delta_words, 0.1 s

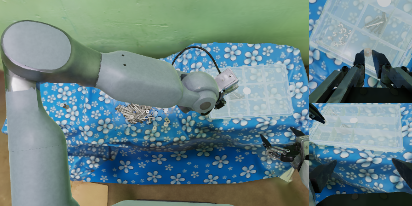R 334 767 146, -20 59 78, 97 3 23, 101. L 164 778 277, 34 90 27, 48 8 -87, 16. Camera 873, -9 95 31, 100 9 0

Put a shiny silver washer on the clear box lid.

L left 2 down 5 near 1 tipaway 0 close 4
